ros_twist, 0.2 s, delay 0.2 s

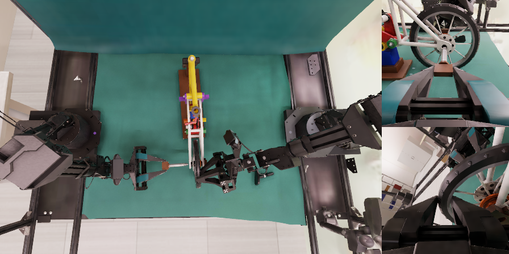R -168 -14 145, -27 95 -18, 61 2 -79, 17. L -131 111 85, 7 -100 1, -100 -7 -2, 27. Camera -150 25 793, 22 -2 -97, 0 -100 2

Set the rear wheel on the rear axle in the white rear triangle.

right_twist: {linear: {x: 0.000, y: 0.000, z: 0.000}, angular: {x: 0.00, y: 0.00, z: 0.00}}
right_gripper: {position: 0.000}
left_twist: {linear: {x: -0.001, y: -0.016, z: 0.003}, angular: {x: 0.00, y: 0.00, z: 0.00}}
left_gripper: {position: 0.000}
